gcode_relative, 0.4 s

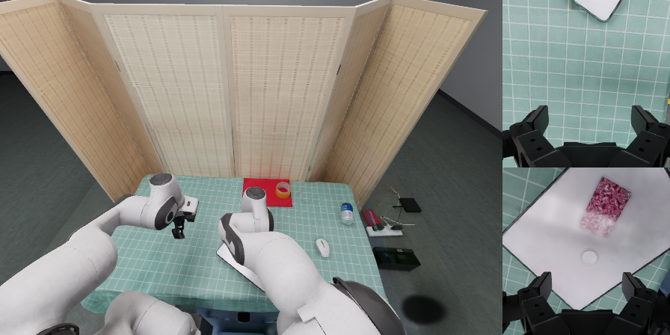R 342 -7 184, -4 10 -99, -95 -30 1, 73. L 343 268 243, 0 0 -100, -100 -4 0, 84. Camera -61 -51 1063, 69 4 -72, 7 -100 0

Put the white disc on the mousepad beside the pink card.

T1 G91 G1 X13.8 Y-27.9 Z31.5 A-3.9 B-1.2 C0.3 S84.6
T2 G91 G1 X0.0 Y0.0 Z0.0 A0.0 B0.0 C0.0 S84.0
